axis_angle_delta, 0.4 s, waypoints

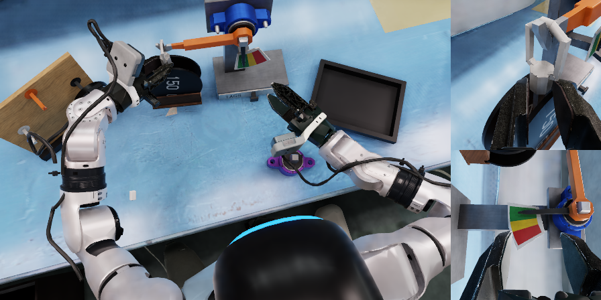R 325 -112 173, 84 54 1, -1 0 100, 42. L 420 80 198, 59 -75 -30, -78 -62 2, 18. Camera 80 40 720, 27 -6 -96, -23 -97 0

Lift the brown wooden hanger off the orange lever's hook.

right position: 0.0 0.0 0.0; rotation: 0.19 0.56 -0.80 0.1; gripper: 4.2
left position: 1.4 2.3 -1.1; rotation: -0.76 -0.60 0.25 2.8; gripper: 0.0
